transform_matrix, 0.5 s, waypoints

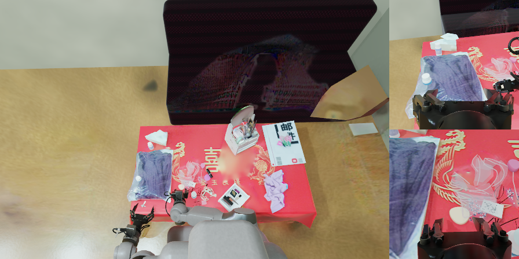R 424 137 24, 62 4 -79, 6 -100 -1, 56. L 295 321 198, 82 -12 -56, -16 -99 -2, 88. Camera 62 21 1518, 48 1 -88, -1 -100 -2
right matrix: 0.785 0.060 0.616 0.424 0.042 -0.998 0.045 0.137 0.617 -0.009 -0.787 0.024; gripper: 0.056
left matrix: 0.548 -0.162 0.821 0.295 -0.108 -0.987 -0.122 0.321 0.830 -0.022 -0.558 0.198; gripper: 0.088

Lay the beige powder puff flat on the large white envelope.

right matrix: 0.784 0.056 0.619 0.437 0.037 -0.998 0.043 0.138 0.620 -0.011 -0.784 0.012
left matrix: 0.547 -0.162 0.821 0.295 -0.109 -0.986 -0.123 0.320 0.830 -0.022 -0.558 0.198
